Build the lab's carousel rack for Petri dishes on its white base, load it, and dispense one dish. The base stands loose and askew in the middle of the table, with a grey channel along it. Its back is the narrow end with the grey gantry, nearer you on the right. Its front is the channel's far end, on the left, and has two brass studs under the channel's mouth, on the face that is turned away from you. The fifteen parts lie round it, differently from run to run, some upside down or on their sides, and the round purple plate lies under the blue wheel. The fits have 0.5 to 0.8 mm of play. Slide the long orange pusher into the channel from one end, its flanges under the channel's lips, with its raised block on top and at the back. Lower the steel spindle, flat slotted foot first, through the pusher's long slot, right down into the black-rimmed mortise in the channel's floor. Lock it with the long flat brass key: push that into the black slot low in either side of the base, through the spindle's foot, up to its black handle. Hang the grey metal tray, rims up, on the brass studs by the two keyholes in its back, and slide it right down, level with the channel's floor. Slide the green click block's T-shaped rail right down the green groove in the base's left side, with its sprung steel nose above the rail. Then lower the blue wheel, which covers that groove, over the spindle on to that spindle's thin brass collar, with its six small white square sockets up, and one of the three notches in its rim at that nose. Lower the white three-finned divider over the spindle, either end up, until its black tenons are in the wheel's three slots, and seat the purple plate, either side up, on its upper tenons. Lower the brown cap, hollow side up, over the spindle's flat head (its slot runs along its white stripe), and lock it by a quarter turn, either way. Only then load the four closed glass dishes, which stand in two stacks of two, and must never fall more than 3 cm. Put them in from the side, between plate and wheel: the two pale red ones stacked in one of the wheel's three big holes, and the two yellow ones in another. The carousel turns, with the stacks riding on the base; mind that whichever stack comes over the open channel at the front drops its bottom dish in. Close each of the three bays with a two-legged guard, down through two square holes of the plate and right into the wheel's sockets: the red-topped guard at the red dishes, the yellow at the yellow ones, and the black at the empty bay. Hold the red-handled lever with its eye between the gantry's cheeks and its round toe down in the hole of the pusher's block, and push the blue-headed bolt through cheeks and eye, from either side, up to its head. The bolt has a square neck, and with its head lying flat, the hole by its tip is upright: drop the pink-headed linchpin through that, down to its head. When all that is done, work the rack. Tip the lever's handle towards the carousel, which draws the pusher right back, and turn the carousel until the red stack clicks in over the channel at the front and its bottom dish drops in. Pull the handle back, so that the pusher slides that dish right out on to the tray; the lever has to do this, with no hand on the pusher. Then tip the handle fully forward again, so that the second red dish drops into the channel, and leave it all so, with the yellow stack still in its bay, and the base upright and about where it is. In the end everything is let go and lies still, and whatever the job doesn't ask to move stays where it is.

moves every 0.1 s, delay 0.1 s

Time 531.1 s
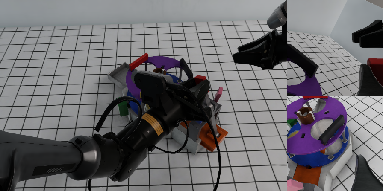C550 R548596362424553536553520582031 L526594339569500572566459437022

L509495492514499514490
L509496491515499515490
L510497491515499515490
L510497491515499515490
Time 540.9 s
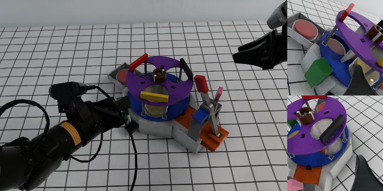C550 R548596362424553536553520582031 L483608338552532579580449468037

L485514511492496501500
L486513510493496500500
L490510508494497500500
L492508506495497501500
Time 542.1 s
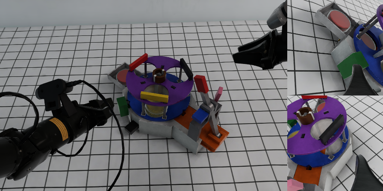C550 R548596362424553536553520582031 L473614341545543578583448481037

L500500503
L500500503
L500501502
L500502501
hold
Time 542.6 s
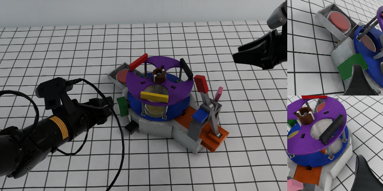C550 R548596362424553536553520582031 L473614342545543578583447481037

hold
hold
hold
hold
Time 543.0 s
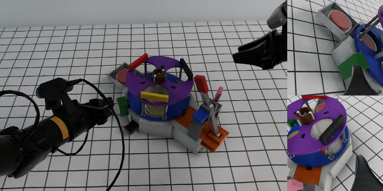C550 R548596362424553536553520582031 L473614342545543578583447481037

hold
hold
hold
hold
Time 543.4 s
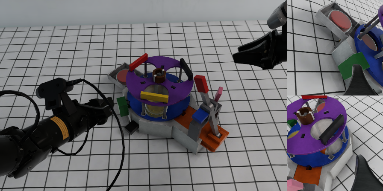C550 R548596362424553536553520582031 L473614342545543578583447481037

hold
hold
hold
hold
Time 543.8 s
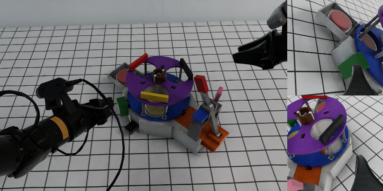C550 R548596362424553536553520582031 L473614342545543578583447481037

hold
hold
hold
hold
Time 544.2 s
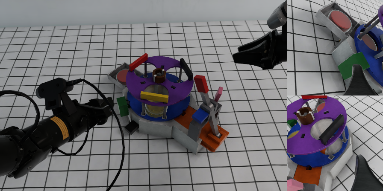C550 R548596362424553536553520582031 L473614342545543578583447481037

done
